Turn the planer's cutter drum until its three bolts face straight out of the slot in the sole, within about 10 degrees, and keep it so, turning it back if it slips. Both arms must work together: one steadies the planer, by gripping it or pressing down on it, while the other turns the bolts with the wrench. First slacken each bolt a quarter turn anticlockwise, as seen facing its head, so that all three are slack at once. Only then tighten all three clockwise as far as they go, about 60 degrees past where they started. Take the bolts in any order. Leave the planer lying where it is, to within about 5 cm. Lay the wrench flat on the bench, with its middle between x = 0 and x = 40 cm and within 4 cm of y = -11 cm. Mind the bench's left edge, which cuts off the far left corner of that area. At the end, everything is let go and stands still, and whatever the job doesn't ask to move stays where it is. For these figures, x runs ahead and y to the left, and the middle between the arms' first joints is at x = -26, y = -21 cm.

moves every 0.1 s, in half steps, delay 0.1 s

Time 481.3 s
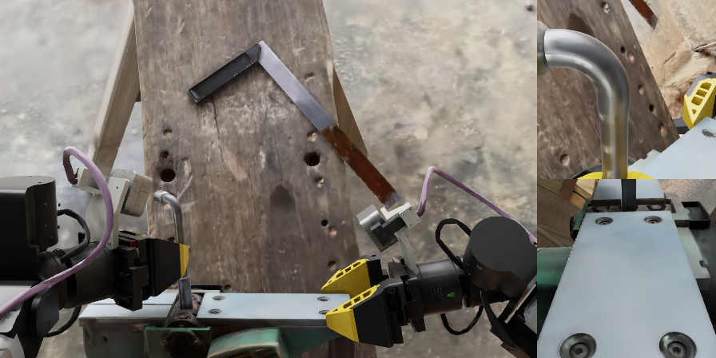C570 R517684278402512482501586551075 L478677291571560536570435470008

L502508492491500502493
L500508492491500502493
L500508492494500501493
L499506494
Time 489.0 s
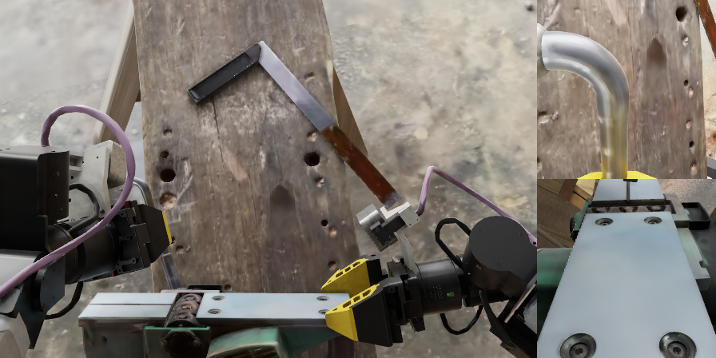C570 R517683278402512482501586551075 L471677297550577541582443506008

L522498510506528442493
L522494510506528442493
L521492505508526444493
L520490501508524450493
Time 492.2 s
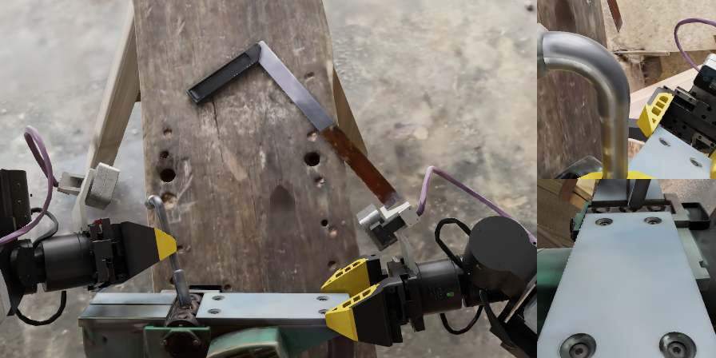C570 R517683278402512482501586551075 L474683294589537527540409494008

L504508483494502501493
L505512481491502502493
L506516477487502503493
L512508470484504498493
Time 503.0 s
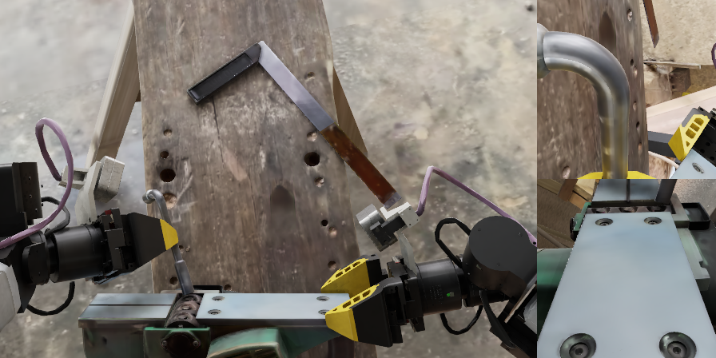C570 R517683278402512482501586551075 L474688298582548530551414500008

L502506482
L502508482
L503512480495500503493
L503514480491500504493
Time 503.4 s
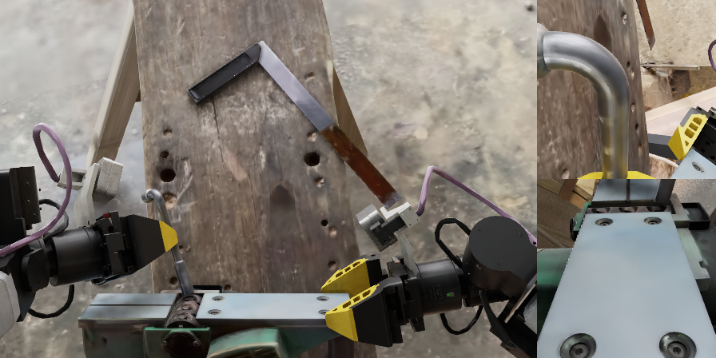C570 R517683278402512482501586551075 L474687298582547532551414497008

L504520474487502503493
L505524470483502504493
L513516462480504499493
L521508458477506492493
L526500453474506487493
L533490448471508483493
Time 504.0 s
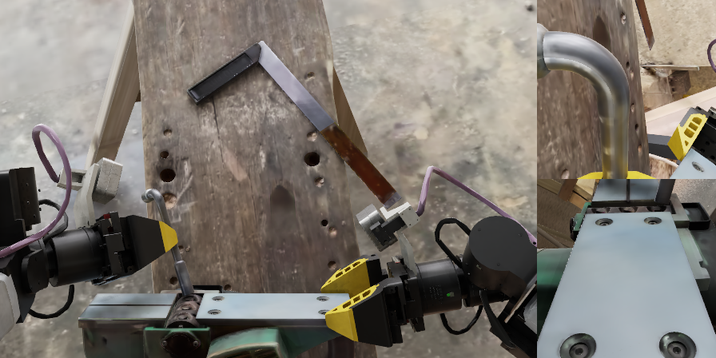C570 R517683278402512482501586551075 L474687297583547531550413498008

L534486455486512488493
L535480457498516493493
L538478456510522500493
L536480455518526509493
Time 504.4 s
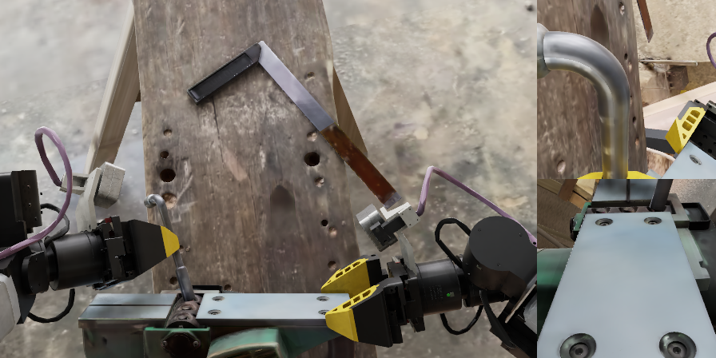C570 R517683278402512482501586551075 L474687296583547530551414495008

L533484459523526514493
L528490462525526516493
L522494468519520513493
L516498477514514512493
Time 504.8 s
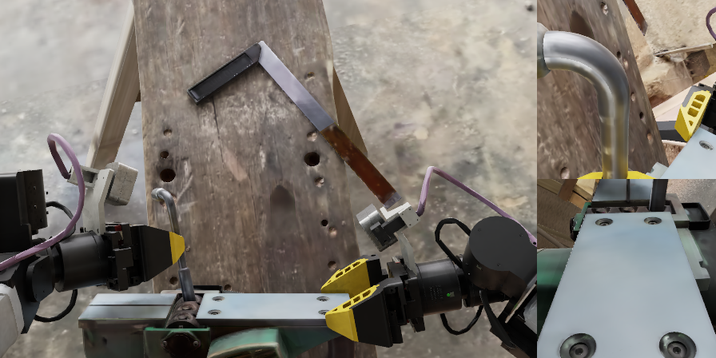C570 R517683278402512482501586551075 L476684295582549531556421475008

L510498484510510511493
L507500489510506511493
L505502489506504510493
L505502489502504509493
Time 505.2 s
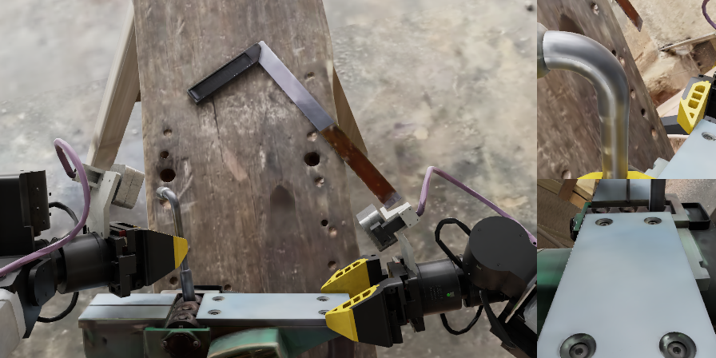C570 R517683278402512482501586551075 L477683295582549531557425467008

L505504489501502506493
L504504491501502506493
L504504491501502506493
L504504491501502506493
L502504490
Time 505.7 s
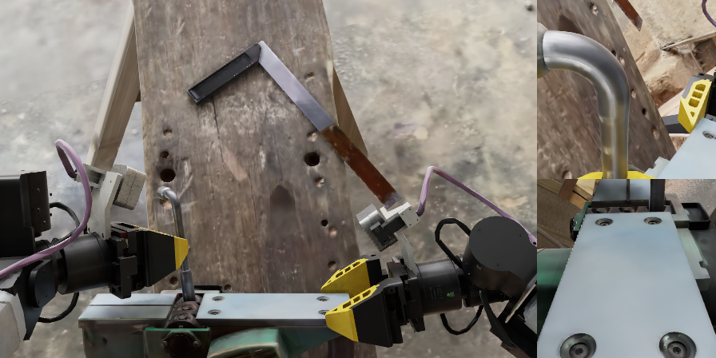C570 R517683278402512482501586551075 L477682294581550531558426466008

L502506490
L502506492
L502506492
L500506492
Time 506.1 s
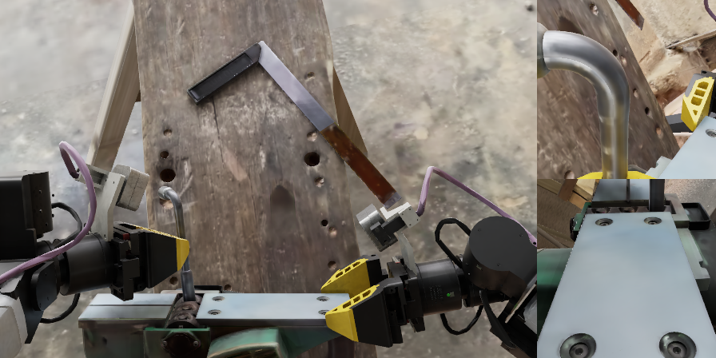C570 R517683278402512482501586551075 L478682294580551532559428464008

L501506494
L501506494
L501506494
L501506496
L501506496
L501506496
L501506496
L501506496
L499508494493492513493
L500510490489484526492
L499512489489476538493
L497514489485472544493
L495516488483470543493
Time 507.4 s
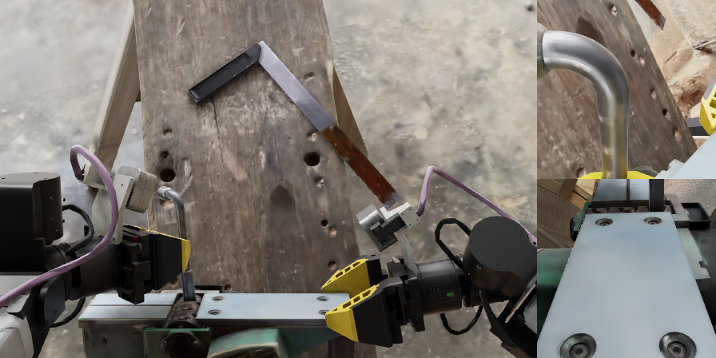C570 R517683278402512482501586551075 L478682294570561537571438466008

L493518488481468545493
L491518487481466545493
L489518487481466545493
L489518487481466545493
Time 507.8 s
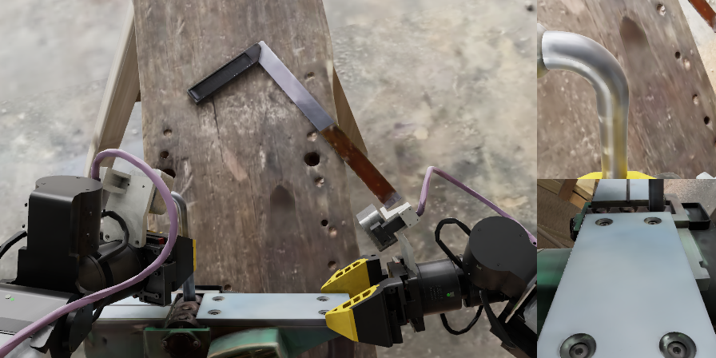C570 R517683278402512482501586551075 L478682294549575544587457477008

L487518486481464545493
L485518486482464547493
L485516486483464545493
L483516486483462545493
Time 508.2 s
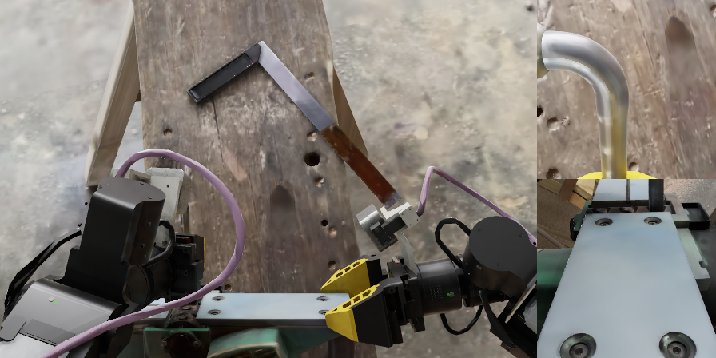C570 R517683278402512482501586551075 L478682294524585548597478490008

L482514487485462546493
L482512487485462546493
L482510487487462546493
L482510487489464547493
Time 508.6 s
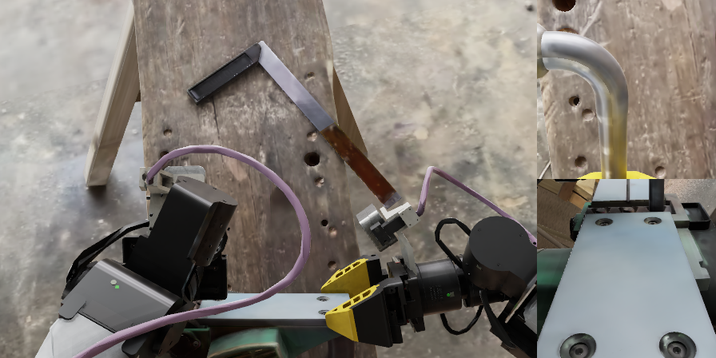C570 R517683278402512482501586551075 L478682294496588547600501505008

L482508487489464547493
L482506487490464547493
L484504490490464547493
L484502488493464546493
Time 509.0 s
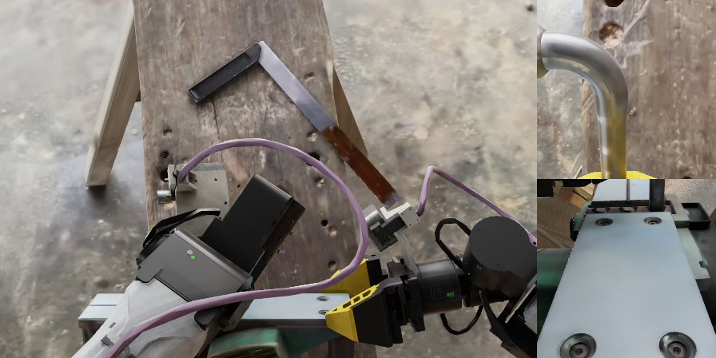C570 R517683278402512482501586551075 L478682294469586542595525518008

L484502488493464546493
L484498488501462546493
L487494486507462547493
L487490485511460546493
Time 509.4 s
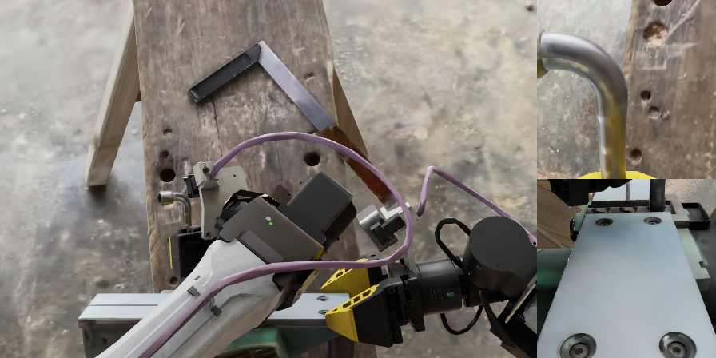C570 R517683278402512482501586551075 L478682294445576534583546531008

L488490483514460545493
L487492485511468531493
L489494487510478517493
L489496487504484507493
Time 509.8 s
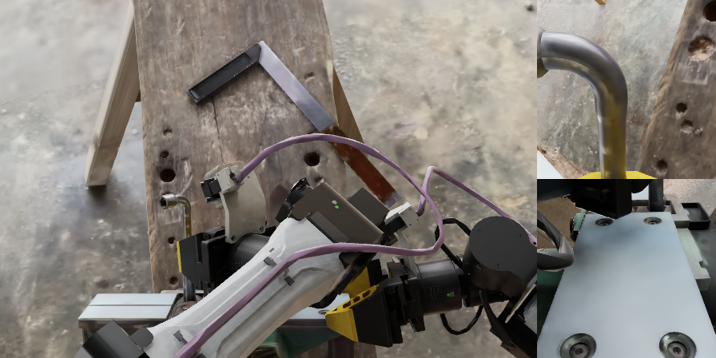C570 R517683278402512482501586551075 L478681294427561530567559544008

L490500489501488504493
L492502490497492503493
L494504490495492505493
L494504490493494504493
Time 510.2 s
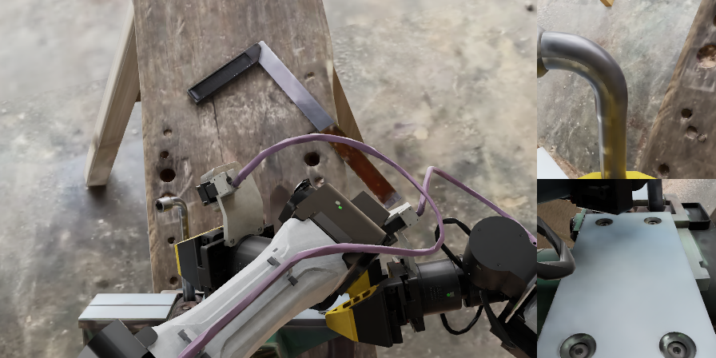C570 R517683278402512482501586551075 L477681293425559530565558549008

L494504490493494504493
L496504493493496502493
L496504493493496502493
L496506493488506491493
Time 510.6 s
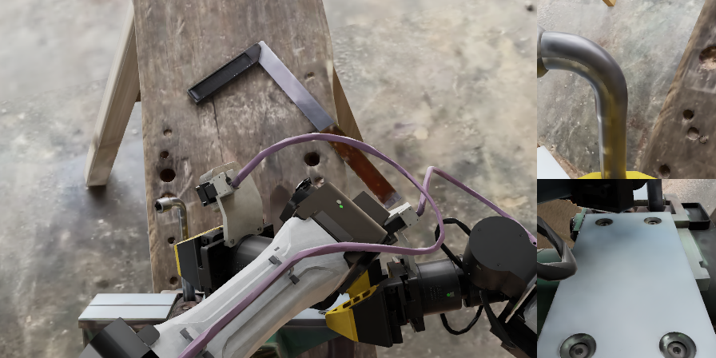C570 R517683278402512482501586551075 L477680293425559529565558550008

L495510495485516478493
L495514497481524467493
L499516498478528457493
L499518498476530457493
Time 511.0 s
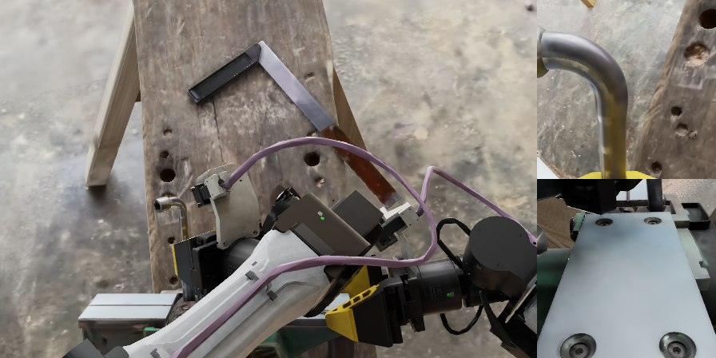C570 R517683278402512482501586551075 L477681293433566534573551545008

L499516496479534458493
L501514494485536459493
L502514492487538460493
L502514492489538460493
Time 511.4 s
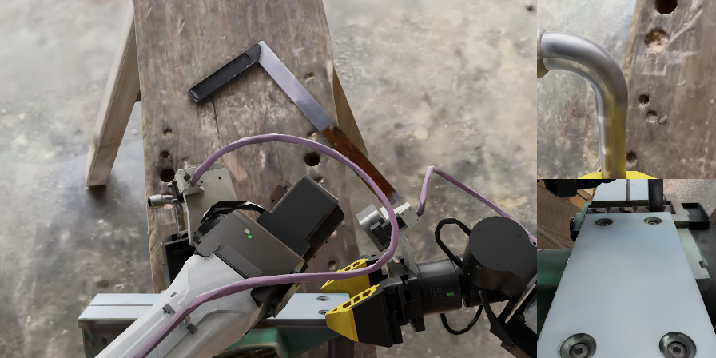C570 R517683278402512482501586551075 L477682294455580539588533534008

L502514490491538461493
L503514488491538463493
L503514488493538463493
L503514486493538463493
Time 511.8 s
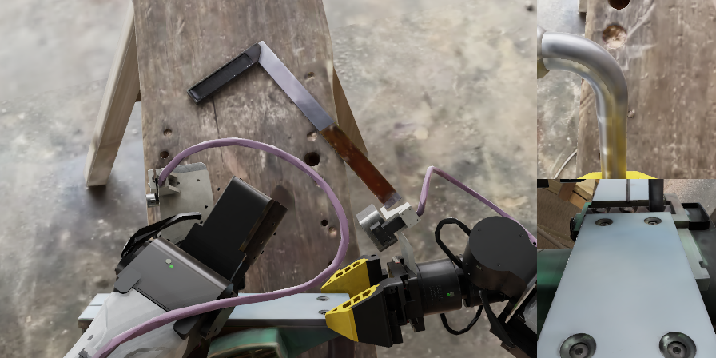C570 R517683278402512482501586551075 L477682294480587545597511521008

L504514484495538462493
L504514484495538462493
L504512483497538462493
L506512483497538462493
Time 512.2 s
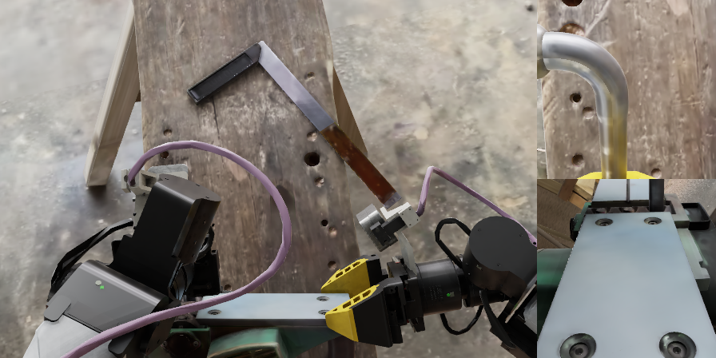C570 R517683278402512482501586551075 L477682294506588547599489508008

L506512483499538461493
L506512483499538461493
L508510483502536459493
L508510483502536459493
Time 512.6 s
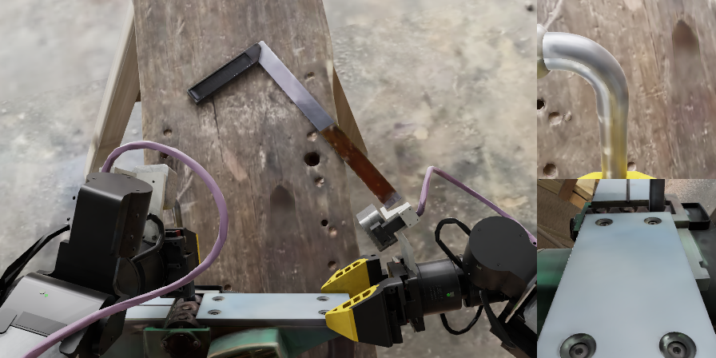C570 R517683278402512482501586551075 L477683294532583545594467495008

L508508483504536460493
L510508484504536458493
L510506486504536458493
L510506486507536456493
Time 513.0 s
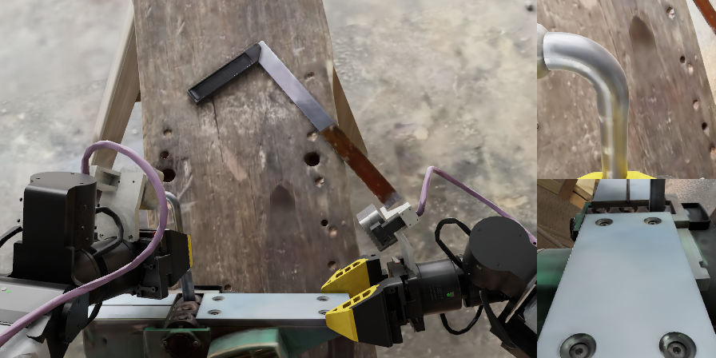C570 R517683278402512482501586551075 L477683295555573541583447483008

L510504486509534457493
L509502488509534455493
L509500488511534455493
L509500490511534455493
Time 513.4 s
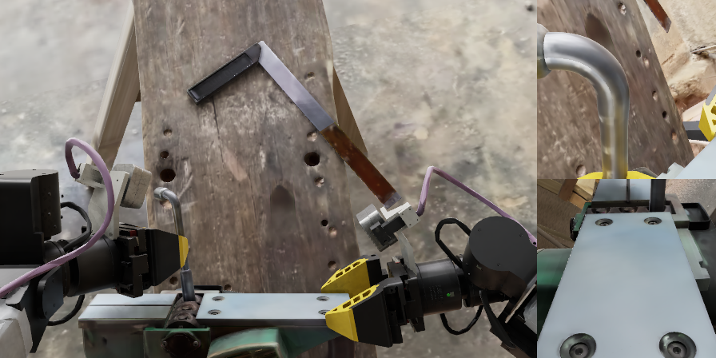C570 R517683278402512482501586551075 L477683295575557534566430472008

L507500489512532458493
L503494497513516482493
L502490500515502506493
L500480518513498514493
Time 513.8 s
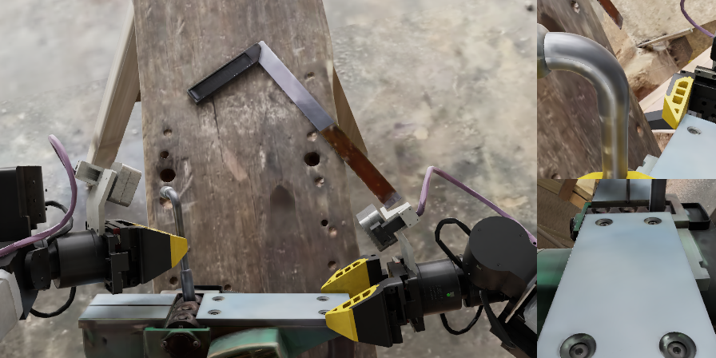C570 R517683278402512482501586551075 L477683295587542526549420465008

L497472536511498513493
L494464550509498506493
L493456562512498503493
L492454556518498500493
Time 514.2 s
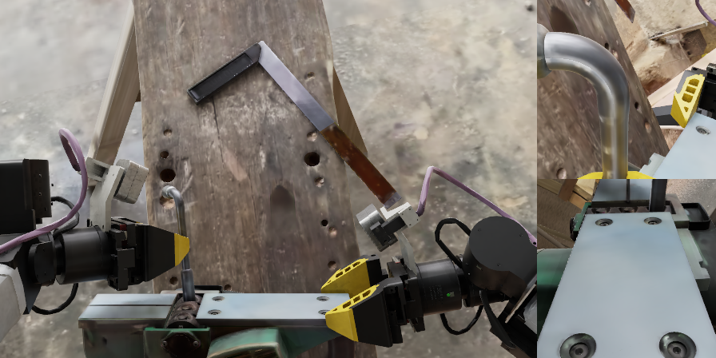C570 R517683278402512482501586551075 L478683295584548524554422468008

L493452552525500500493
L493458544527500498493
L494462542527500498493
L493462544529500499493
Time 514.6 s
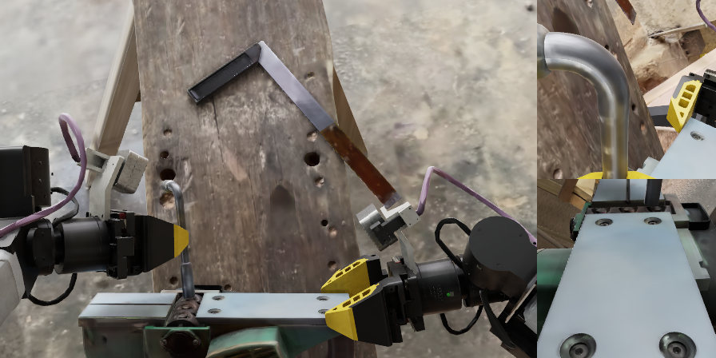C570 R517683278402512482502586550075 L478682297584549523554420472008

L495462546531500499493
L496464542529500499493
L498472534525500500493
L498480526520500501493
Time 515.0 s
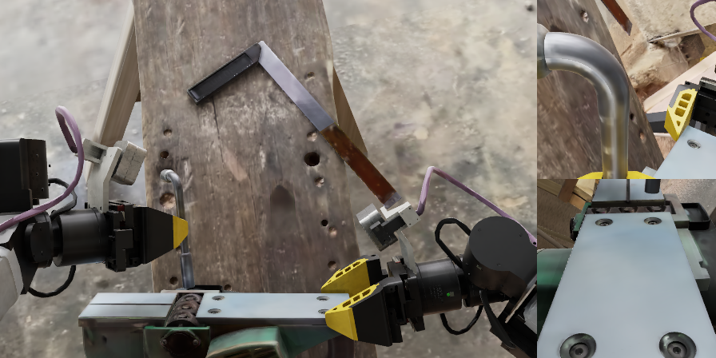C570 R517683278402512482502586550075 L477680299584547525553422468008

L498486518516500502493
L497490512512500501493
L498492508508500500493
L499494504
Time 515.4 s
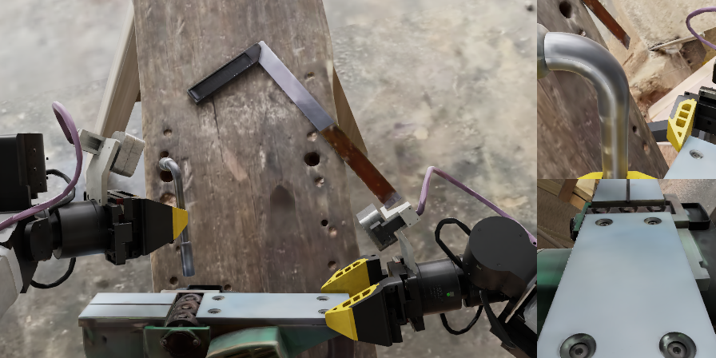C570 R517683278402512482502586550075 L477678302584546528553424463008

hold
hold
hold
hold
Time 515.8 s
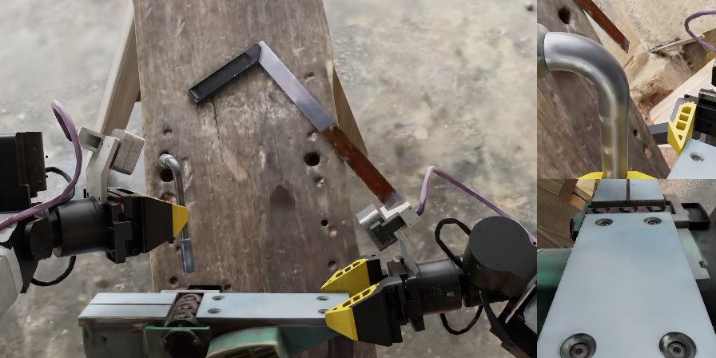C570 R517683278402512482502586550075 L477678302585545529553425461008

L497496495495490513493
L494494492488480524492
L492494490484470533493
L491506485478464538493
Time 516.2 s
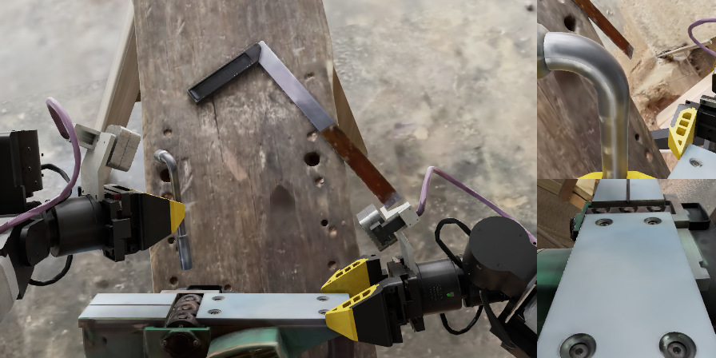C570 R517683278402512482501586551075 L477674303581549533558428463008

L488522483472460540493
L480532481469456542493
L474534479469452544493
L472528481471452544493
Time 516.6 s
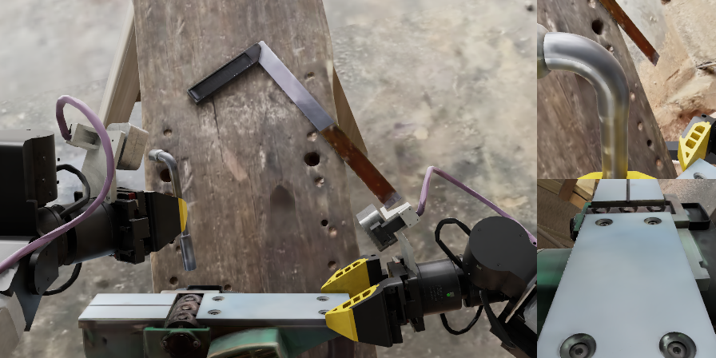C570 R517683278402512482501586551075 L478671301566563541574437476008

L469522482474450545493
L465516485478450546493
L462506489482448547493
L460498488486448548493
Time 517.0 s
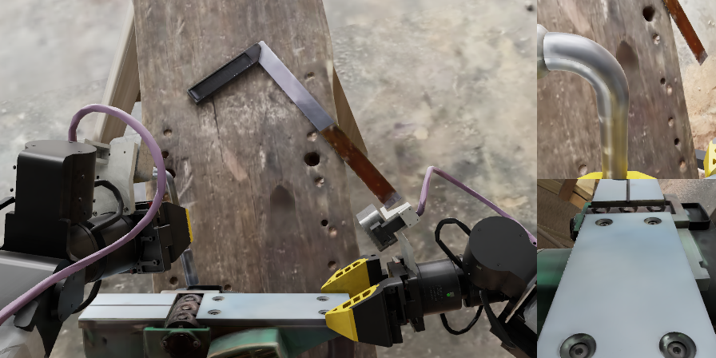C570 R517683278402512482501586551075 L477672297546578543587450497008

L460496488489446547493
L458494486489446547493
L455494483490444547493
L453492482492444550493
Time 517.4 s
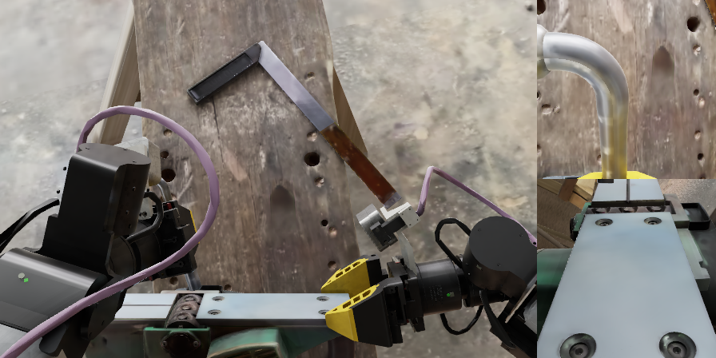C570 R517683278402512482501586551075 L477669295523586546593466516008

L451498480492446550493
L451506480492450548493
L451514482492458541493
L451516482493462537493
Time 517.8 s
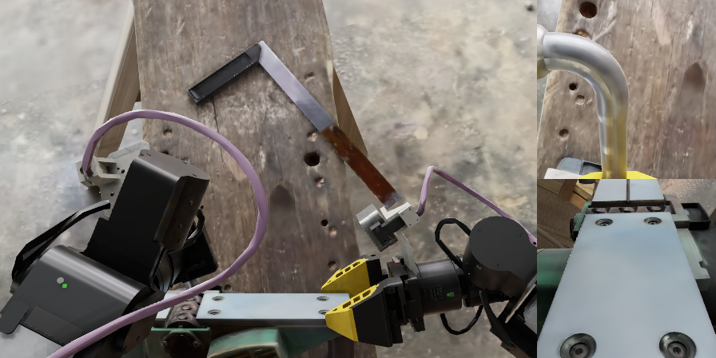C570 R517683278402512482501586551075 L476666293501588547592481534008

L455514481495468536493
L461510482497470536493
L465510483498474534493
L465508491499480529493
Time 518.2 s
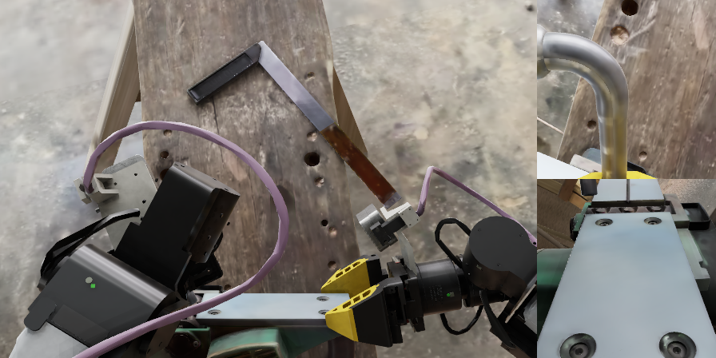C570 R517683278402512482501586551075 L474667289488589544589490545008

L466506496500484525493
L469504501501488523493
L473504502501490523493
L475506500499492520493
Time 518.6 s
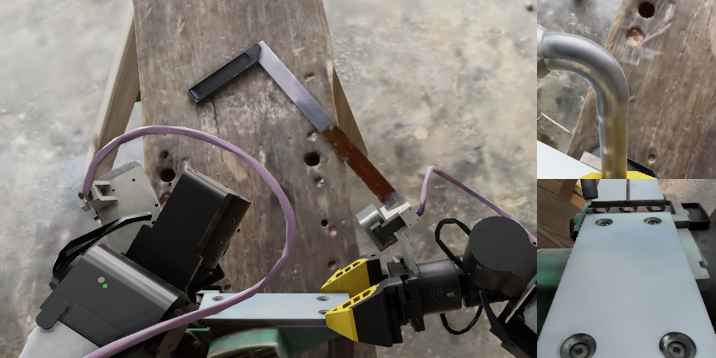C570 R517683278402512482501586551075 L473667289483589543587493549008

L475506500499494520493
L477506501500496518493
L481500502501496515493
L487498501501498511493
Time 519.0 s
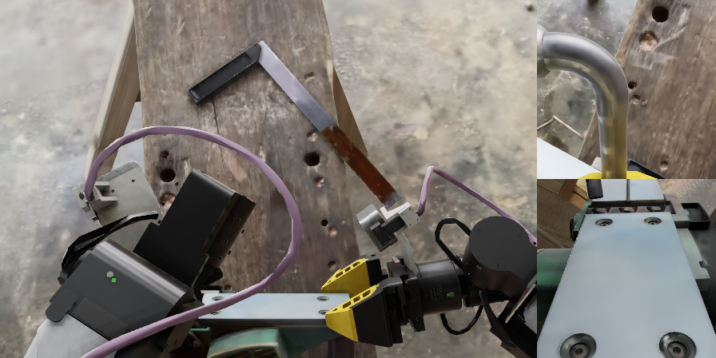C570 R517683278402512482501586551075 L471668288477588542586498551008

L491498502501498506493
L496498501
hold
hold
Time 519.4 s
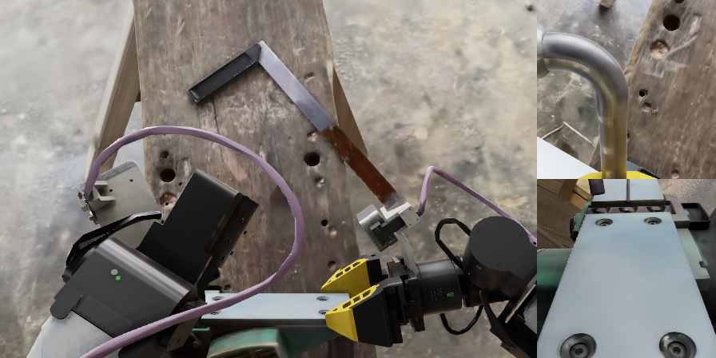C570 R517683278402512482501586551075 L469668289473587542586502552008

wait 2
L504504493
L503508486502500499493
L505512481
L501516478
L497512479
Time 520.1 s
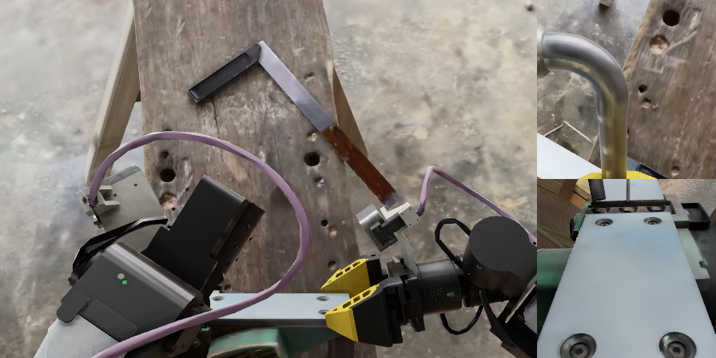C570 R517683278402512482501586551075 L470669287473587541586502551008

L498506483
L497502487
L499504487
L498508485499502498493
